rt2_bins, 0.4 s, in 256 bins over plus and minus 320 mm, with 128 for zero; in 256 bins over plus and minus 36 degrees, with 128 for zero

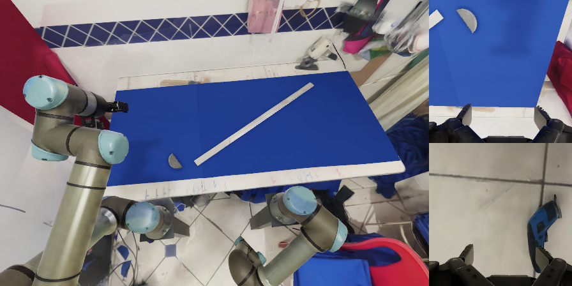R -311 -135 -712, 2 -1 -100, 74 -67 2, 87. L 367 380 435, 50 -1 -87, 1 100 -1, 87. Camera -123 30 1021, 47 -3 -88, -10 -99 -2

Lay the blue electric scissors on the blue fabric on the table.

0 142 100 99 131 131 151 1 128 128 128 128 128 128 0
